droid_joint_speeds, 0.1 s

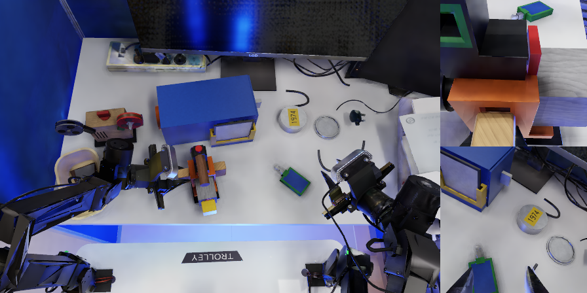R joints -22 30 40 -50 -41 -43, 208 -266 206, 76 39 -52, 55 -81 21, 40. L joints -23 87 27 17 49 33, 242 63 60, 13 -88 -45, -98 -19 7, 24. Camera 7 -2 856, 37 -3 -93, -2 -100 3

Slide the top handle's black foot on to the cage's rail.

[-0.04, 0.06, 0.02, -0.04, 0.06, 0.35, 0.54, -0.02, -0.03, 0.03, -0.09, -0.04, 0.03, 1.00]
